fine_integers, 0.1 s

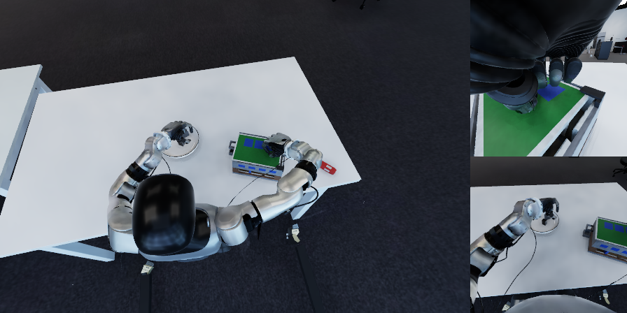R 274 -306 99, -4 20 -98, -90 -43 -5, 0, tips -8 -90 127, -9 -103 126, 0 -81 80, 14 -82 76, 29 -85 72. L 382 -15 119, 2 -54 -84, 95 -24 17, 30, tips -7 71 134, -10 114 132, 0 80 80, 14 84 74, 31 84 74. Camera -142 -125 831, 50 -6 -87, -14 -99 0
27369,-30603,9910,-25309,15867,2132,0,-791,-9011,12706,-935,-10257,12591,-15,-8070,7996,1423,-8236,7602,2906,-8457,7233,38232,-1456,11872,21174,15684,-4426,2969,-694,7135,13423,-1001,11389,13216,-46,8014,7951,1431,8361,7415,3069,8401,7438

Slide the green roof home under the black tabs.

27128,-30982,9809,-25342,15885,2159,0,-786,-9006,12708,-933,-10240,12581,-11,-8065,8013,1423,-8236,7600,2906,-8457,7232,38234,-1449,11848,21174,15685,-4417,3240,-692,7147,13419,-998,11372,13212,-48,8017,7944,1429,8365,7407,3069,8401,7438
